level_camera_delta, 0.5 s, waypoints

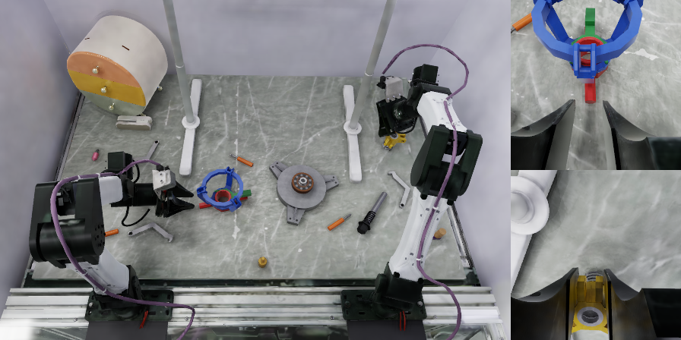R 430 902 682, -22 88 43, 90 1 43, 27. L -144 896 434, 94 28 20, 20 0 -98, 31. Camera 954, 3 86 51, 100 -4 0

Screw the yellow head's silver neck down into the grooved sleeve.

R508450491501501500473 L500500500500500500501
